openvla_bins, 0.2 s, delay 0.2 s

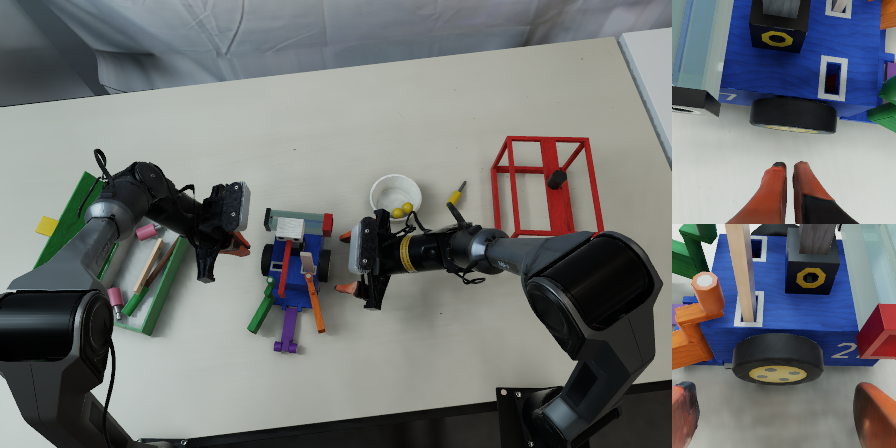R 15 66 851, -73 15 66, 12 -93 35, 73. L -158 41 851, 51 40 76, -2 89 -46, 0. Camera 867, -4 -39 -92

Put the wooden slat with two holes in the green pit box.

124 131 115 127 125 127 84 128 128 128 128 128 128 0
